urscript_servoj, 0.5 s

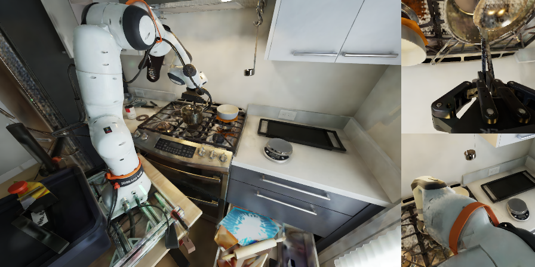R joints -9 12 31 -121 93 172 -96, 650 218 258, 60 47 -64, -49 86 17, 10. Camera -74 -518 648, 58 57 -59, 69 -73 -2
servoj([-0.1542, 0.2151, 0.5418, -2.1168, 1.6230, 2.9944, -1.6841])
rq_move(227)

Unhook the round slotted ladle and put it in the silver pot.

servoj([-0.1225, 0.3508, 0.4942, -2.0542, 2.0280, 2.9884, -2.1640])
rq_move(255)
